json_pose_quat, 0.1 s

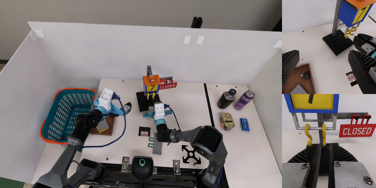R 380 -19 124, 96 20 -21, 20 -98 0, 16. L 305 175 232, 75 -36 -56, -39 -92 7, 96. Camera -142 44 952, 57 2 -82, 6 -100 1
{"right": {"position": [0.380, -0.019, 0.124], "rotation": [0.063, -0.773, -0.080, -0.626], "gripper": 0.016}, "left": {"position": [0.305, 0.175, 0.232], "rotation": [0.122, 0.867, -0.159, 0.456], "gripper": 0.096}}

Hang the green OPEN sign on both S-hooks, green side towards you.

{"right": {"position": [0.372, -0.021, 0.130], "rotation": [0.067, -0.771, -0.080, -0.628], "gripper": 0.017}, "left": {"gripper": 0.097}}
